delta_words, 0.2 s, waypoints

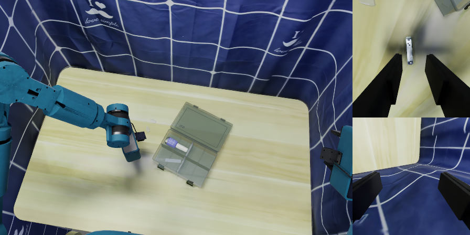R 391 775 249, 8 83 55, 14 -56 82, 72. L -154 1065 346, -1 100 -1, 32 0 -95, 28. Camera 1138, 0 92 39, 100 0 0

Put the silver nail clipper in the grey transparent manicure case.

L left 9 up 2 away 3 ccw 2 tipright 1 open 1
